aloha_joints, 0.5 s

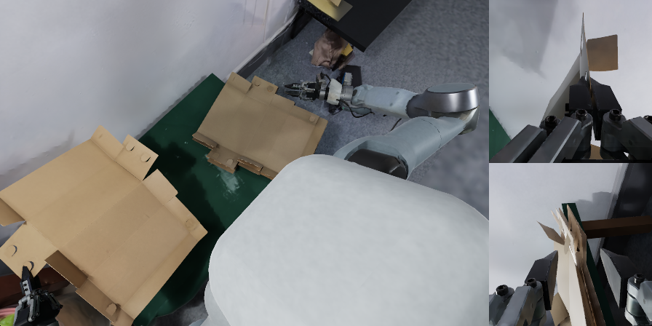R joints -105 21 24 68 129 -32 -60, 351 -506 297, 85 49 -17, -15 -8 -99, 40. L joints 126 -51 -89 -125 -155 29 0, 393 398 608, 94 -34 0, 0 -1 100, 2. Camera 95 24 1194, 19 -20 -96, -73 -68 0
[2.195, -0.891, -1.553, -2.182, -2.702, 0.505, 0.002, 0.02, -1.828, 0.360, 0.418, 1.194, 2.244, -0.551, -1.052, 0.40]

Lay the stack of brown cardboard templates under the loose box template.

[2.195, -0.891, -1.553, -2.182, -2.701, 0.505, 0.002, 0.00, -1.636, 0.444, 0.341, 1.167, 2.197, -0.572, -0.969, 0.40]
